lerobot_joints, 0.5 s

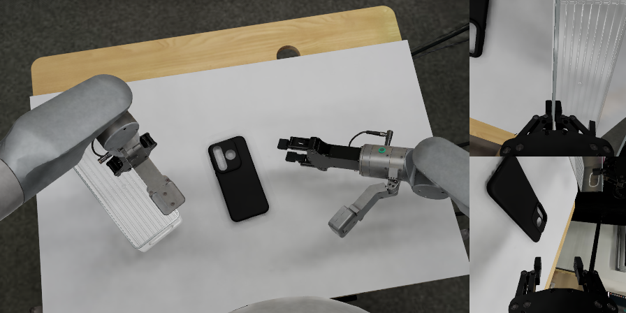R joints 31 62 -66 -92 -41 -31 -6, 416 -128 98, 38 84 -40, 24 33 91, 44. L joints -102 30 126 -88 -9 -9 -61, 435 150 111, 1 -2 -100, -50 87 -2, 3. Camera 132 23 1124, 27 -4 -96, -16 -99 0
{"right_j1.pos": 31.0, "right_j2.pos": 61.9, "right_j3.pos": -65.9, "right_j4.pos": -91.7, "right_j5.pos": -40.8, "right_j6.pos": -31.3, "right_j7.pos": -6.5, "right_grip.pos": 63, "left_j1.pos": -101.5, "left_j2.pos": 29.5, "left_j3.pos": 126.1, "left_j4.pos": -87.5, "left_j5.pos": -8.8, "left_j6.pos": -9.1, "left_j7.pos": -60.7, "left_grip.pos": 4}

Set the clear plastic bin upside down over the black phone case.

{"right_j1.pos": 24.8, "right_j2.pos": 66.1, "right_j3.pos": -65.8, "right_j4.pos": -95.9, "right_j5.pos": -13.7, "right_j6.pos": -33.3, "right_j7.pos": -6.3, "right_grip.pos": 65, "left_j1.pos": -102.5, "left_j2.pos": 48.2, "left_j3.pos": 122.6, "left_j4.pos": -102.2, "left_j5.pos": -5.6, "left_j6.pos": -3.9, "left_j7.pos": -39.9, "left_grip.pos": 0}
